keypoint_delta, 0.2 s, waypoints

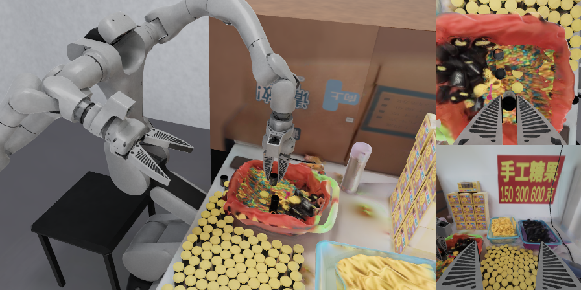R -95 518 679, 87 38 -31, -34 1 -94, 119. L 192 781 949, -1 100 0, -94 -1 34, 27. Camera 896, 0 56 83, 100 0 0

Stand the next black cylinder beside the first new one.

L477479519506501496497500499
